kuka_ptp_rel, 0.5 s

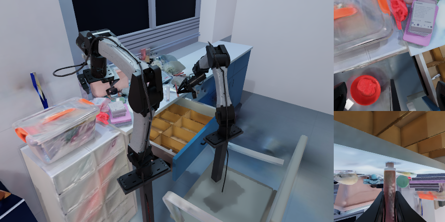R joints -23 125 85 -42 -53 101, 441 -271 60, 39 70 -59, -87 49 0, 14. L joints 14 77 97 -84 7 11, 271 276 308, 45 -1 -89, 1 -100 2, 98. Camera -552 489 702, 70 -47 -54, -56 -83 0

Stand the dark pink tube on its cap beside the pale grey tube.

R: PTP_REL {A1 1.54, A2 4.91, A3 -0.26, A4 13.75, A5 -5.20, A6 8.54}
R: GRIP(0.0)
